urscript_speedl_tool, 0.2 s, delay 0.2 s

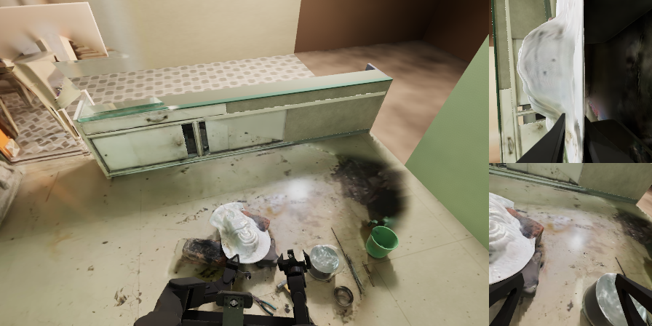R 231 1161 540, 8 37 93, 96 -28 3, 99. L -44 1345 608, 28 26 92, -7 97 -25, 15. Camera 1455, 0 71 71, 100 0 0

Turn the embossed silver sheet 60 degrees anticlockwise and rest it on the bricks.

speedl(in_tool([0.000, 0.000, 0.000, 0.00, 0.00, 0.00]), a=5) # right
rq_move(3) # right
speedl(in_tool([-0.005, -0.013, 0.008, -0.04, -0.01, 0.00]), a=5) # left
rq_move(116) # left
